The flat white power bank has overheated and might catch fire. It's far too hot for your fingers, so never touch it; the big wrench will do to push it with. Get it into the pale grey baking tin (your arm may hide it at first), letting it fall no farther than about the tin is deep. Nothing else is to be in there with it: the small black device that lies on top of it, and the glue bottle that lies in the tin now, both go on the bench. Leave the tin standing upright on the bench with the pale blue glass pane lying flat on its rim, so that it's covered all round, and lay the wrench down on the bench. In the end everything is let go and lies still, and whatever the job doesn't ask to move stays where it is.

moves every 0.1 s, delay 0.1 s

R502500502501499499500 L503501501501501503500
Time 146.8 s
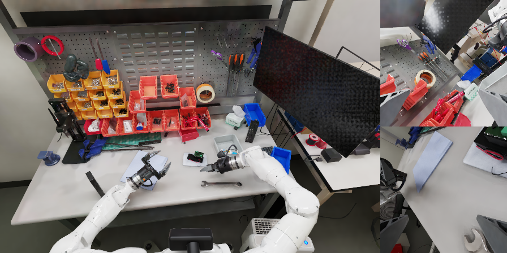C545 R518739399415552505548575545083e602679325 L467714410577470556558570458082e385713296

R503499503502498498500 L506502502502502507500
R507498507503496494500 L511504505505504515500
R510497510505494491500e486482511 L516507506507506521500
R514494516508492488495e479476515 L519506508509506525500
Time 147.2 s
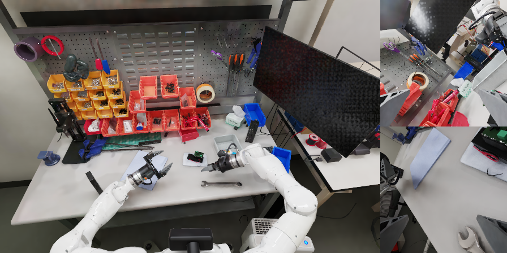C545 R520740400417556503550571549083e600678326 L471716411584480551544580459082e386712298

R518494519509490485495 L520507509509507527500
R519492522510489484493 L521506509509508528500
R519493522511489484500 L521507510509507528500
R520493523511489483494 L522507509510507528500
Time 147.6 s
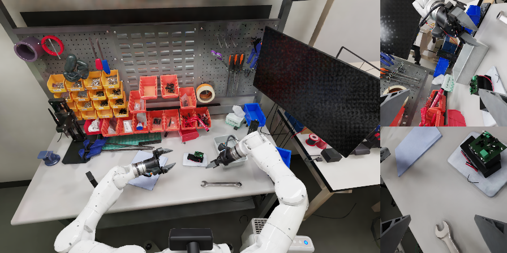C545 R528738407430572499555553565077e590670333 L479721414590510541505595468082e388710306

R521493523511488483500e467481514 L522507509510508528500
R520492523511488483495 L522506509509508528500
R522494522511488481500 L522506509509508528500
R520493522511488482495 L523506509509508528500
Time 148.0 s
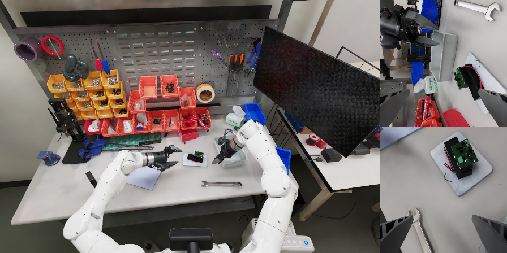C545 R537736416449586501552529580071e579664338 L487725418584541535462591482082e394706318

R520493522510488483500 L522507509509508528500
R521493522510488483494 L523507508509508528500
R521493522511489483500 L522508508509508528500
R520494520510489483494 L523508508509509528500
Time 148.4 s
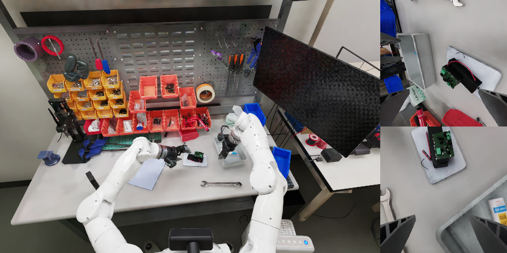C545 R546734425471595508542505591065e569662341 L495729422565568534428569499082e404699331

R521492521510488483500 L522508509509509529500
R520493521510488483495 L522508509509508529500
R519493519510489484500 L522508508509508529500
R515494515508491487500 L520508508509507527500
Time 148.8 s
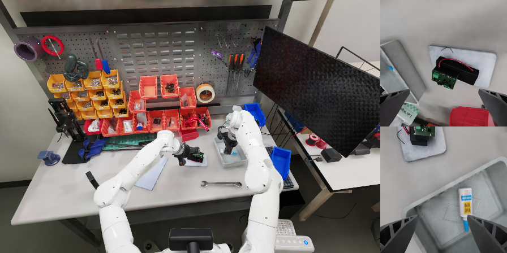C545 R555731433492598519525483595059e565659341 L503732425537585538407534515082e420691343

R512495511506493490500 L519507508508507524500e542471513
R508497507504495493500 L513506505505505517500e530473507
R505498504502497496500 L506503504504503512500
R503498502 L501503502502501506500
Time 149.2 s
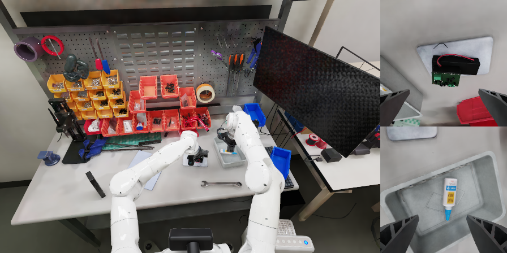C545 R560730437503596527513473595058e565656340 L510735428514588545403502525082e435682348

R501499501
L498500501
L498499501
hold
hold
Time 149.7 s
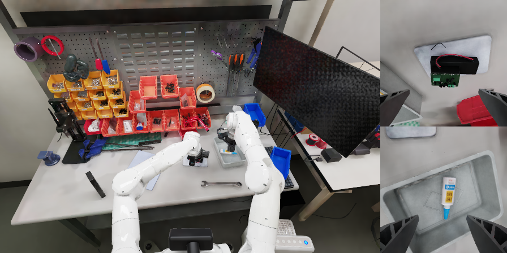C545 R560730438503596527512473595058e565656340 L510735428513588546403500526082e436681348

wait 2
R501505503501501501500 L500503502
R501510505 L501507504
R501524508502503504492 L504516507
R501535513503504507492 L505523509e508500501
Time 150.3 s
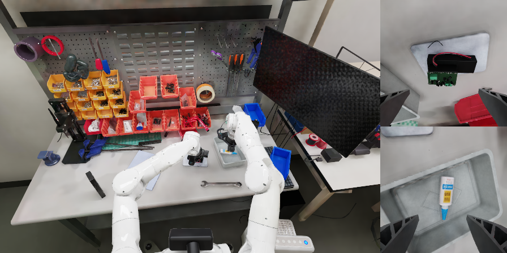C545 R560732440503596529514471595057e565658340 L510736430512588546403500526082e437681348

R502542513501504507492 L505527510e510501502
R502543513501503505500 L502526513
R499542512501502503495 L504527512
R496541510 L504527510
